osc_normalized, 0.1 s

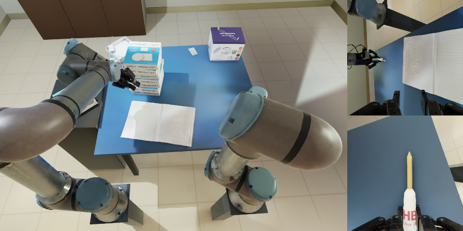R 330 -348 17, 0 0 -100, -94 35 0, 20. L 476 174 245, -13 -73 -67, 11 66 -74, 35. Camera -161 21 974, 53 -2 -85, -6 -100 -1

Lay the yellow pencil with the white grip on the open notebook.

[0.005, 0.011, 0.036, 0.000, 0.000, 0.000, 1.00, 0.000, 0.000, 0.000, 0.000, 0.000, 0.000, 0.20]
